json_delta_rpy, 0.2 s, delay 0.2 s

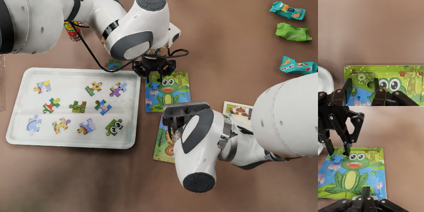R 392 -55 19, 77 9 -63, 11 -99 0, 0. L 503 34 18, -1 0 -100, 8 -100 0, 39. Camera 8 -14 861, 42 3 -91, 4 -100 -1

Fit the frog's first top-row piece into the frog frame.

{"left": {"grip": 0.06}}
